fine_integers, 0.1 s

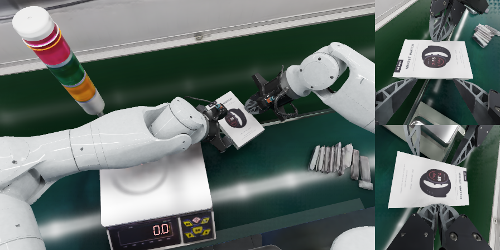R 421 -247 117, 14 45 -88, 87 37 33, 0. L 377 -143 108, 22 -55 -81, -92 -39 1, 79. Camera 106 11 782, 41 -8 -91, -20 -98 0
42107,-24650,11734,-15469,-24947,-7175,0,37686,-14274,10844,22476,-14855,7246,7880

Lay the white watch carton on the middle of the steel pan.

40955,-23181,12555,-15159,-24665,-7057,0,37002,-13643,11973,22412,-14826,7410,7880
